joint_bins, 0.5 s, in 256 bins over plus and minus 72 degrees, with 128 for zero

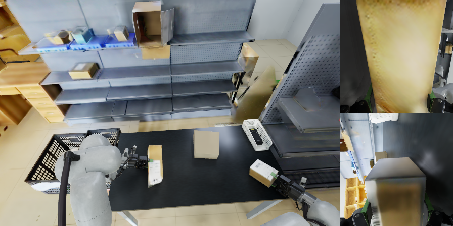R joints 20 -86 -120 -149 -29 141 -8, 319 -569 66, 81 51 -30, -25 -16 -95, 79. L joints 5 32 8 -129 -75 100 73, 465 200 61, 3 -95 -32, 0 -32 95, 76. Camera -49 57 1103, 69 0 -72, -4 -100 -4

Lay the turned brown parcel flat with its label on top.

129 130 128 128 130 129 126 115 128 128 128 128 128 128 128 104
